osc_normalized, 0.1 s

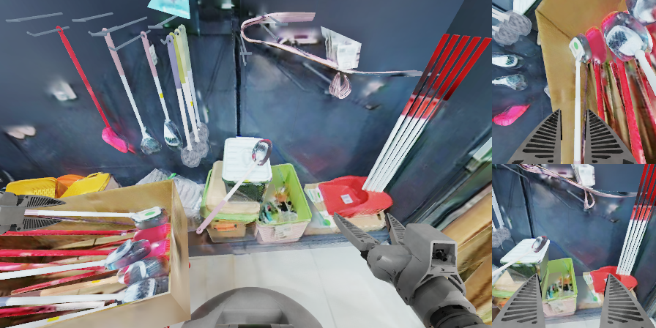R 341 -270 390, 93 -3 -37, -3 -100 1, 119. L 408 599 315, 59 -11 -80, -80 2 -60, 43. Base. Camera 54 26 825, 75 0 -66, 0 -100 0

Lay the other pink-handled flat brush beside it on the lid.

[0.000, 0.000, 0.000, 0.000, 0.000, 0.000, -0.98, 0.029, 0.012, -0.072, 0.002, 0.006, -0.004, 0.27, 0.000, 0.000, 0.000]
